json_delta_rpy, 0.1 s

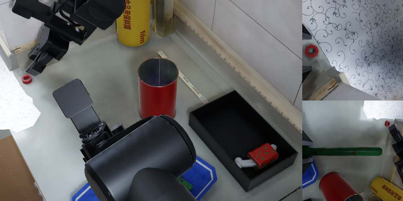R 277 38 156, 29 64 -71, 95 -9 30, 18. L 259 408 58, -56 32 -77, 50 87 0, 40. Camera 90 -409 829, 35 55 -76, 85 -53 0

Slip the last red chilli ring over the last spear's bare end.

{"right": {"grip": 0.00}, "left": {"position": {"x": -1.1, "y": 0.4, "z": -0.8}, "rotation": {"roll": 0.0, "pitch": 0.1, "yaw": 0.1}, "grip": 0.39}}
